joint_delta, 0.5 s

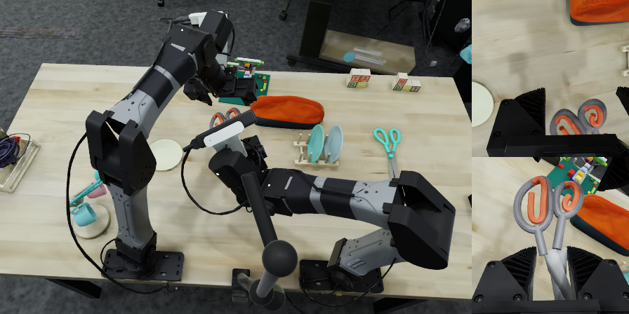R joints 66 78 46 -8 47 8, 272 28 176, 88 19 -43, 36 -87 35, 37. L joints -24 106 110 -72 5 -18, 389 56 214, 31 -24 -92, -14 -97 21, 93. Camera -196 0 869, 53 3 -85, 6 -100 0

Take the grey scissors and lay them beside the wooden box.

R489538495533548484463 L487522536486501486500
